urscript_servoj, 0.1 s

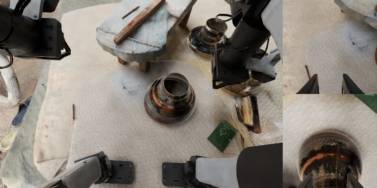R joints -7 90 90 -91 3 91, 258 -196 225, -1 -6 -100, -99 16 0, 37. L joints 20 77 101 -87 10 19, 264 214 335, 48 0 -87, -3 -100 -1, 28. Camera 36 6 579, 44 4 -90, 4 -100 -3
servoj([-0.1279, 1.5638, 1.5737, -1.5834, 0.0590, 1.5910]) # right
rq_move(158) # right
servoj([0.3543, 1.3471, 1.7657, -1.5115, 0.1698, 0.3340]) # left
rq_move(183) # left

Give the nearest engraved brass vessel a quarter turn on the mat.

halt
